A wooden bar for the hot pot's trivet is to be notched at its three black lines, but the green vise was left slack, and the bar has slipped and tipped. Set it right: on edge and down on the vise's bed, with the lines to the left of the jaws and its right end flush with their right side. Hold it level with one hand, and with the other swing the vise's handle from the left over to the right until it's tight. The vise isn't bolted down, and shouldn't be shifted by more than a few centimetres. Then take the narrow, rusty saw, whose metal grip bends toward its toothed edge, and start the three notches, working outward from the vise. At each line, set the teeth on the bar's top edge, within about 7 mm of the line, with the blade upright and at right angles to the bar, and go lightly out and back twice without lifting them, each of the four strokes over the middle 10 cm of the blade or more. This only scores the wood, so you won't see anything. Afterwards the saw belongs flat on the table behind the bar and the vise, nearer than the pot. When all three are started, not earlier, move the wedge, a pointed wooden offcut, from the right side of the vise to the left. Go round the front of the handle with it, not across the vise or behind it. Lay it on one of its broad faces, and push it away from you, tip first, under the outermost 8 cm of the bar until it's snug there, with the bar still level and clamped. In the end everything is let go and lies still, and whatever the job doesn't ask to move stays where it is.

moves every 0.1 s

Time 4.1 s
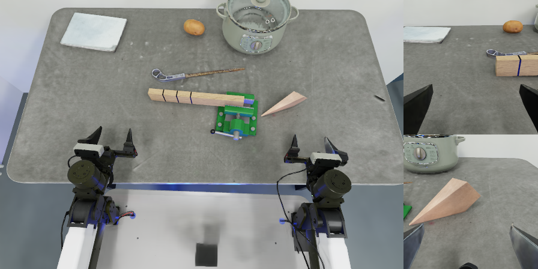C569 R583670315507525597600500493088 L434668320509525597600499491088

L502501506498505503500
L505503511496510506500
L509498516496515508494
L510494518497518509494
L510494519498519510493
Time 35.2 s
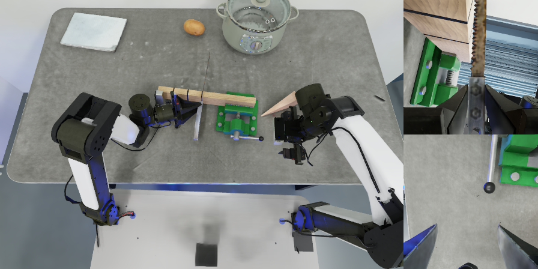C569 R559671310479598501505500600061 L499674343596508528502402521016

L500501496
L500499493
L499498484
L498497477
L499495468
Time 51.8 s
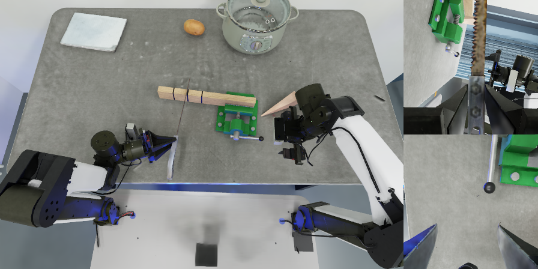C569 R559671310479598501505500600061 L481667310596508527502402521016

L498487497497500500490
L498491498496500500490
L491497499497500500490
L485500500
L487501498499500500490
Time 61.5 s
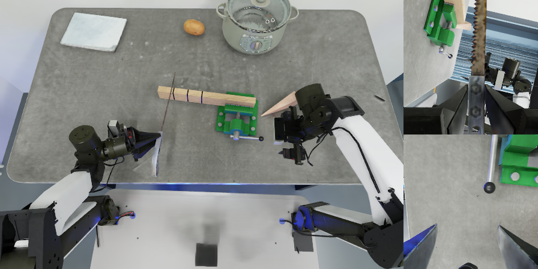C569 R559671310479598501505500600061 L470660311595508530501403523016

hold
hold
L500498509504503504490
L500496518508507508490
L500496522511511511490
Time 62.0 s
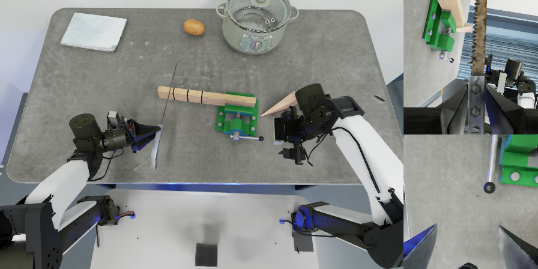C569 R559671310479598501505500600061 L470659315596511527506402518016

L501498521512512512490
L502498520513513512490
L501497521514513513490
L501499522514513513490
L501500522513513513490
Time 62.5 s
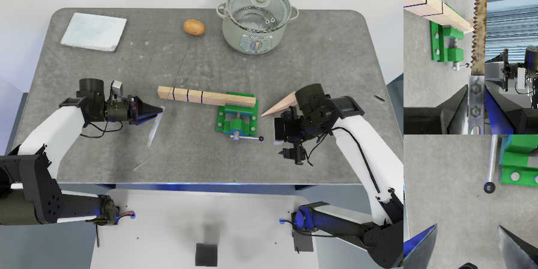C569 R559671310479598501505500600061 L471656330596527511528404491016

L501501522513513513490
L500500522513513513490
L500502522513512513490
L500504523512512513490
L500505524512513513490
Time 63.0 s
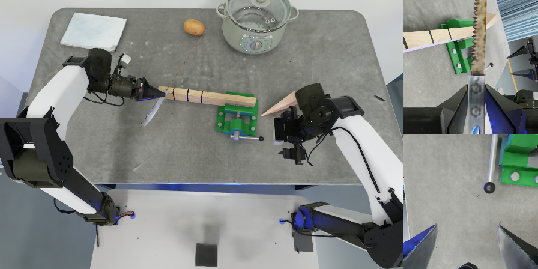C569 R559671310479598501505500600061 L471656343589545501542417463016

L499506524511513513490
L499508523511512513490
L499509523511512513490
L499510524511512514490
L499511524511512514490
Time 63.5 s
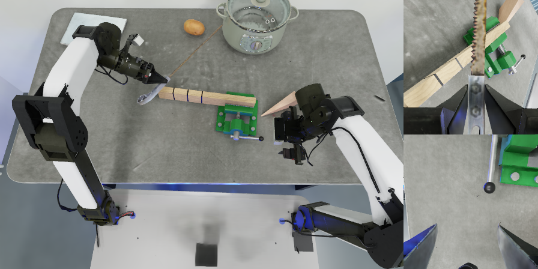C569 R559671310479598501505500600061 L472658355579561498548436440016

L499511523511513513490
L498511523511513513490
R505499509501498499500 L498512524511512513490
R509499518502496498500 L498514524511512513490
R514498529504493496500 L499517522509511512490
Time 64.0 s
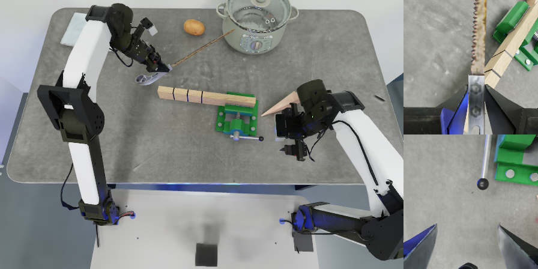C569 R561671314480598501502499600061 L472662370563578500544464418016

R516497534505491495500 L499519519507510511490
R515498531504492495500 L499517514506508509490
R516498531504492496500 L498522513505508509490
R517497534505491496500 L498526516506508509490
R518497536505490495500 L499531516506508509490
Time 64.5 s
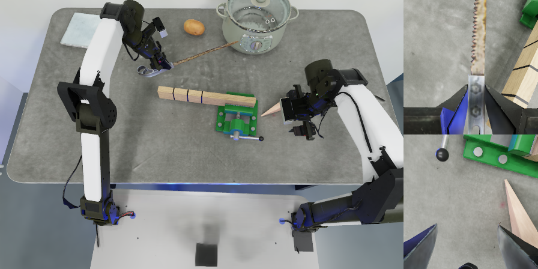C569 R568671327485599504491495599061 L471670378552586503537480409016

R512498523503493496500 L500522510504505505490
R512499522503494496500 L500523512505505505490
R515498528503493496500 L499530516506506507490
R517498533504492495500 L499537518506507508490
R512499522502494496500 L500527512504505506490
